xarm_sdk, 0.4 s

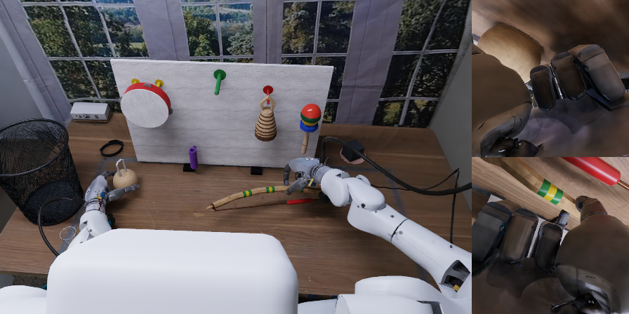R 577 -193 91, 4 25 -97, -100 8 -2, 14, tips -40 -157 224, -40 -181 225, -17 -149 123, 4 -150 118, 19 -160 112. L 655 336 19, 57 -45 -68, 55 83 -9, 89, tips -82 108 223, -86 218 222, -34 144 125, -13 145 122, 3 152 114. Camera -144 -37 954, 71 0 -71, 0 -100 0
right.set_servo_cartesian([577.2, -193.2, 91.1, -178.9, 14.7, -94.4])
right.set_gripper_position(126)
right.move_thumb(-40.4, -157.2, 223.8)
right.move_index(-39.7, -180.7, 224.6)
right.move_middle(-16.7, -148.7, 122.8)
right.move_ring(3.8, -149.8, 117.8)
right.move_little(18.9, -159.9, 111.7)
left.set_servo_cartesian([655.1, 335.7, 18.5, -172.2, 46.4, 152.3])
left.set_gripper_position(808)
left.move_thumb(-82.4, 108.3, 223.3)
left.move_index(-85.6, 217.6, 221.8)
left.move_middle(-34.5, 144.2, 124.5)
left.move_ring(-12.6, 144.6, 121.8)
left.move_little(3.4, 152.5, 113.6)

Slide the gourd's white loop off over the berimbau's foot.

right.set_servo_cartesian([581.5, -182.6, 81.6, -178.4, 14.1, -94.9])
right.set_gripper_position(0)
right.move_thumb(-40.9, -156.4, 224.1)
right.move_index(-39.4, -179.9, 224.3)
left.set_servo_cartesian([651.4, 337.7, 28.7, -172.1, 46.4, 156.1])
left.set_gripper_position(848)
left.move_thumb(-82.9, 106.9, 222.9)
left.move_index(-86.1, 218.6, 221.4)
left.move_little(3.3, 152.6, 113.5)
